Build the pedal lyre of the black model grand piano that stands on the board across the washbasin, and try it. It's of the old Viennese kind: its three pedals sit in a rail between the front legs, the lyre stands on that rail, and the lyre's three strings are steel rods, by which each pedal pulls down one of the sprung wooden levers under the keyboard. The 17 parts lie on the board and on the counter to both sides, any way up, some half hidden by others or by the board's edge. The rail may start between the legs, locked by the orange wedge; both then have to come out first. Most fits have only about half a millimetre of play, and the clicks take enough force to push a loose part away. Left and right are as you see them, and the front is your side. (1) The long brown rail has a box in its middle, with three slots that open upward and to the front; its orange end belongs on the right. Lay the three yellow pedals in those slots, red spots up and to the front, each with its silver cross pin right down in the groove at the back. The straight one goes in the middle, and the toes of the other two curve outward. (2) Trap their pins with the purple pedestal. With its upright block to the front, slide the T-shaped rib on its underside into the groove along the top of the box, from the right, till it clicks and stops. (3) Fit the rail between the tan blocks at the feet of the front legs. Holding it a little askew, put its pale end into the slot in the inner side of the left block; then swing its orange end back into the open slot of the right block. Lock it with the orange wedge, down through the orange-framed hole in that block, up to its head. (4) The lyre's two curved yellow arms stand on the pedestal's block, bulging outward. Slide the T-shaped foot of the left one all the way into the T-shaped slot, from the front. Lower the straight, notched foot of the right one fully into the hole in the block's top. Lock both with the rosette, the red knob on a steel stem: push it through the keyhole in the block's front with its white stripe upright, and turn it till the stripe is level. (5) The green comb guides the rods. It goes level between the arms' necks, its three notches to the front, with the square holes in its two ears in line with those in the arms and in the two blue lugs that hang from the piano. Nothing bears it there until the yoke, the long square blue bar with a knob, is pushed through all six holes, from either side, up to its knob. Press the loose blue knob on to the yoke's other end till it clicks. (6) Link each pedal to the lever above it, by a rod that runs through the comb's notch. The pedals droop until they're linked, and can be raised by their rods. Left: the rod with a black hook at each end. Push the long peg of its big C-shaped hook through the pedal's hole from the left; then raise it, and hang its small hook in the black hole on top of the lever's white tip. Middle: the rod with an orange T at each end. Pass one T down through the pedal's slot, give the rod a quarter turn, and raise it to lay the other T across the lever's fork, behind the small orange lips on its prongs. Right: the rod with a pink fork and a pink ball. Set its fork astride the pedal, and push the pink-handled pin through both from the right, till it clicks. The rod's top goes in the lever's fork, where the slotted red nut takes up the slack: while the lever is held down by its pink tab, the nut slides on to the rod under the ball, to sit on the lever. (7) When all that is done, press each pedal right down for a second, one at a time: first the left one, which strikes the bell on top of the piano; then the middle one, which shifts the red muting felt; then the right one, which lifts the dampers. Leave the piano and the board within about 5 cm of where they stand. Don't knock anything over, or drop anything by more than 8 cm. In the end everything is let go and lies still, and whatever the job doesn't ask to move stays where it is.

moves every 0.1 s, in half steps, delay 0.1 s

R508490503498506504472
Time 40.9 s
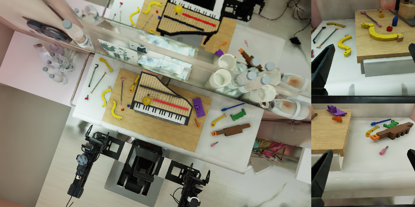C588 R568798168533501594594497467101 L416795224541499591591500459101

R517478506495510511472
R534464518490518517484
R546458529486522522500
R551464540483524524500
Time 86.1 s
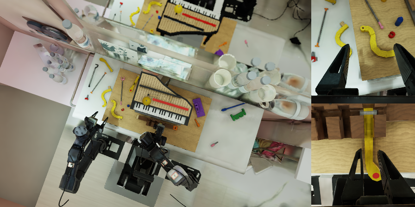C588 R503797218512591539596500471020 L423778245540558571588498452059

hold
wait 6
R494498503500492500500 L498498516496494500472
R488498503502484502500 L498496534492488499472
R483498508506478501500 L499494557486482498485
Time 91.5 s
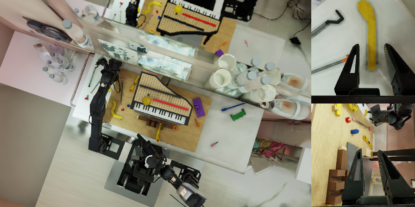C588 R475772218442534574503410544020 L420815325463577552581500558032

R503482492517494492500
R503482490517494492500
R503482490515494494500
R503482490516494496500
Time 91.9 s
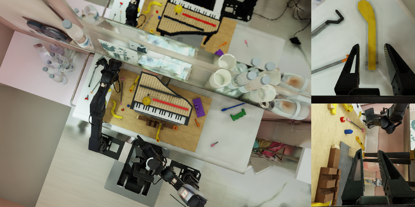C588 R475770217441530575497406534020 L420815325463577552581500558032

R503482490515496494500
R503488494510498497500
R502492496
R502496498
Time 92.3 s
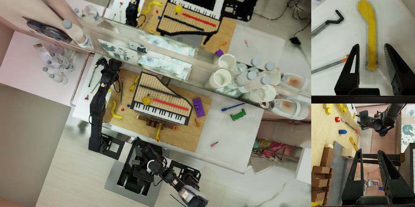C588 R475768215440526576493404527020 L420815325463577552581500558032

hold
R502496498
R502496500
R502496500
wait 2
L495514509
L490528515
L486534518
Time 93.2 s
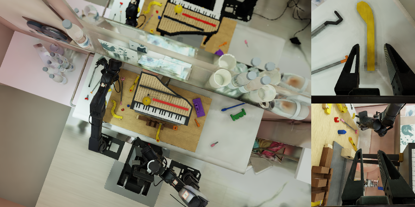C588 R475767215440525576493404527020 L420816326464576554582498558032

L484540516
L486534514
L489522511
L491518509
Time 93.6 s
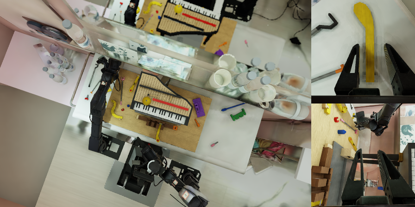C588 R475767215440525576493404527020 L419821329463576553581499558032

L489518507
L489518509
L489518507
L491518509
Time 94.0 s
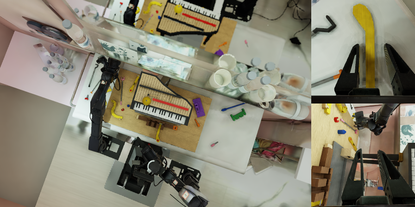C588 R475767215440525576493404527020 L418823330463576553581499558032

L491514509500500498500
L491510507500500498474
L492506503500500500474
L494504501498500500488
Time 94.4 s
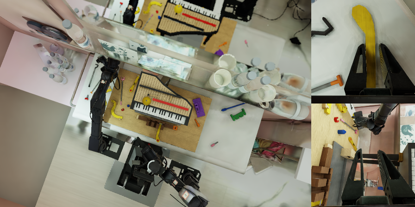C588 R475767215440525576493404527020 L417824331464576554582498558015

L494506501498500500494
L494506501498500500494
L494506501498498500494
L494506501
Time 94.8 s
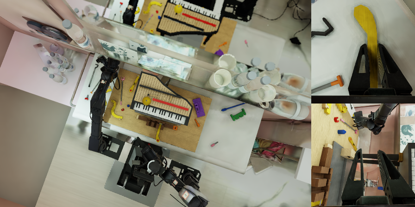C588 R475767215440525576493404527020 L417824331464576553582498558012

L496506500
L496506500
L496506500
L496506500
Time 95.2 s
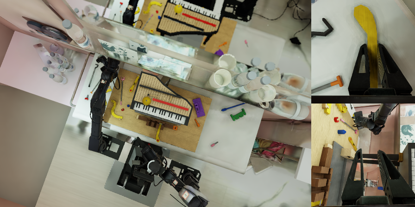C588 R475767215440525576493404527020 L417824332464577553582498558012

L496506500
L496506500
L496506498
L496506498
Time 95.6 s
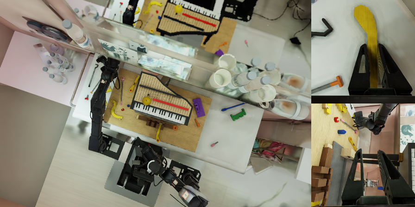C588 R475767215440525576493404527020 L417824332464577553582498558012

L496504500
L496506498
L496504500
L496504500
L496506498
L496506498
L496504500
L496506500
L496506498
L496506498
L496504500
L496506498
L496504500
L496504500
L496504500
L496506498
R491504511 L498490500
R485506524 L500474502
R479514531 L508450497506500497490
R478520533 L513432490509500493490
R484518522 L509450491505500495490
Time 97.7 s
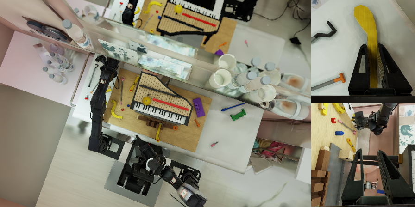C588 R473767218440524576494404526020 L417820331464577553581498558012

R493512511 L520454478509502493490
R498504504 L528456461511502489490
R498500504 L524464461507502491490
L521460459509502491490
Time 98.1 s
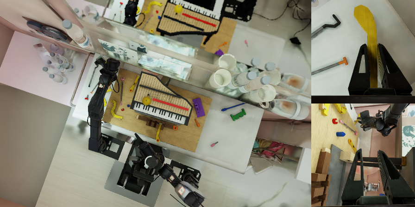C588 R472769220440525576493404526020 L421811326468576557581491557012

R498504502 L522464449509504489490
R498504502 L522470449507504491490
R498504502 L529466452501510492490
R498504502 L536468449495518493490
